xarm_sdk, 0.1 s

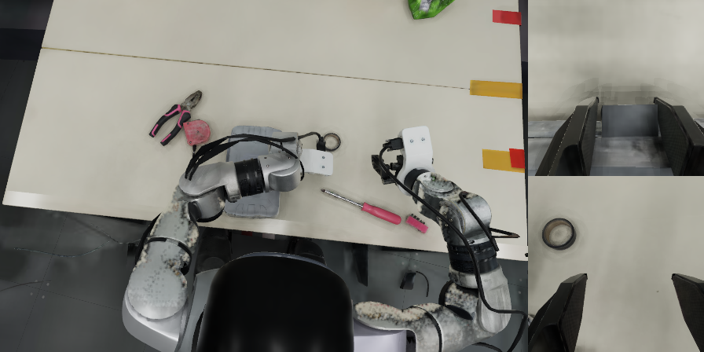R 312 -213 99, 60 20 -77, 30 -95 -1, 60. L 263 -23 23, -1 -13 -99, -100 -9 2, 38. Camera 96 16 755, 21 2 -98, 14 -99 1
right.set_servo_cartesian([311.8, -212.6, 99.3, -179.5, -39.4, 17.4])
right.set_gripper_position(627)
left.set_servo_cartesian([263.4, -22.8, 22.6, 179.1, -7.5, -84.9])
left.set_gripper_position(403)

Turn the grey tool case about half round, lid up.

right.set_servo_cartesian([311.7, -212.4, 99.0, -179.5, -39.4, 17.4])
right.set_gripper_position(634)
left.set_servo_cartesian([280.7, -21.9, 24.7, 179.4, -8.1, -73.5])
left.set_gripper_position(0)
